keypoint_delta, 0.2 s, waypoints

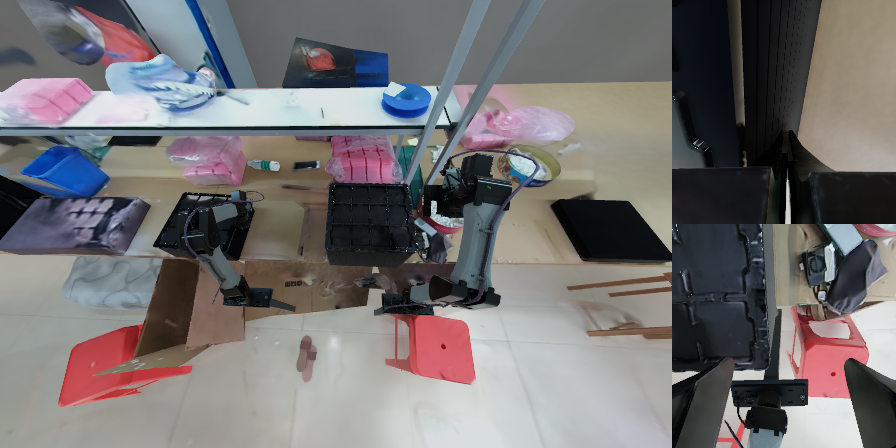R 334 581 339, 4 89 46, 100 -1 -7, 87. L -543 898 465, -40 88 26, 91 41 2, 0. Camera 1740, -3 88 46, 100 4 0

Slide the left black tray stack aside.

L435504507478492499480489498
